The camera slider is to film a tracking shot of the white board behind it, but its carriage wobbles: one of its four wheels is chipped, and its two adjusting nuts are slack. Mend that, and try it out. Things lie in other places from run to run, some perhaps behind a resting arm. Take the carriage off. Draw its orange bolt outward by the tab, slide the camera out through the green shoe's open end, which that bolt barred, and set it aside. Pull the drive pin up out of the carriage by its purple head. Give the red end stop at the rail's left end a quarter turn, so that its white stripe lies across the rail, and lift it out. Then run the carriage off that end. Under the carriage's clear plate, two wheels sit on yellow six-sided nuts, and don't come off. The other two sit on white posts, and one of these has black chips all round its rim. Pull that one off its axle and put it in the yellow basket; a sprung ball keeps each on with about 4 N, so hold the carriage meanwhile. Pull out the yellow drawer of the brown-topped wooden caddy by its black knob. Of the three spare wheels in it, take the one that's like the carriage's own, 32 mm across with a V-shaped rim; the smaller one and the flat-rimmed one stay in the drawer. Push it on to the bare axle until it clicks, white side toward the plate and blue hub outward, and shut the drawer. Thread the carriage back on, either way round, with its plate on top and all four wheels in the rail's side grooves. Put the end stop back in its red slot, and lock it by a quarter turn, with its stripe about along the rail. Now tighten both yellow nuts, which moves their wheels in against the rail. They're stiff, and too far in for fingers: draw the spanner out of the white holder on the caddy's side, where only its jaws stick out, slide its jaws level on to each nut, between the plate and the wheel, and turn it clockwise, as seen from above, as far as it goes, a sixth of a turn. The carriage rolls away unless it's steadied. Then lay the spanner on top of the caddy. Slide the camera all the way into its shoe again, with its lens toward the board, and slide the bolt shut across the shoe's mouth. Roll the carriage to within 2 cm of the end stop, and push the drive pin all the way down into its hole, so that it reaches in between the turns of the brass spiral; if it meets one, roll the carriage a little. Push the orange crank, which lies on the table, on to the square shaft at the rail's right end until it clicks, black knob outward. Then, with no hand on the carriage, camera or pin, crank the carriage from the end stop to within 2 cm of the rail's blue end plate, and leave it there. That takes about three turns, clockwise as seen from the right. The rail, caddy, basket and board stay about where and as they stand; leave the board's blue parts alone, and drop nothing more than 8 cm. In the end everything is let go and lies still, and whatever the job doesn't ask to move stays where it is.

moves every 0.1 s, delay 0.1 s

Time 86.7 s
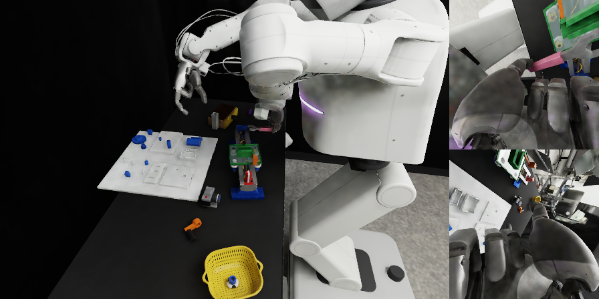C538 R472621470551574456585448509068e544554521 L544638455510599492473510596012e518541372

L526530510511481480492
L524546508507485485492
L518544505503493492492
L511536501
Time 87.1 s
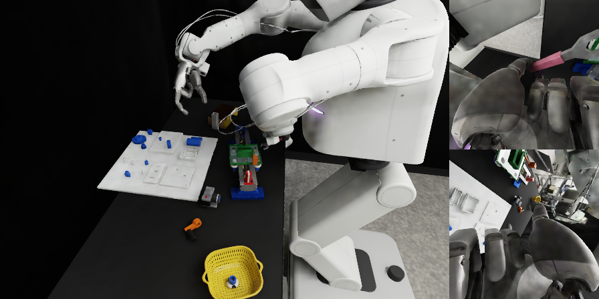C538 R472621470551574456585448509068e544554521 L554654459537592513452507587012e520560369

L506526501
L504519501
L498516496496502506492
L494514490492504513492
